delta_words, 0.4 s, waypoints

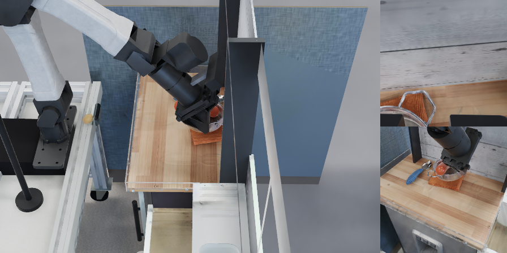R 27 823 796, 67 74 -9, -13 -1 -99, 6. Camera 881, 0 72 70, 100 0 0

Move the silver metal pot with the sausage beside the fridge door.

R left 61 down 5 near 58 tipaway 0 close 6
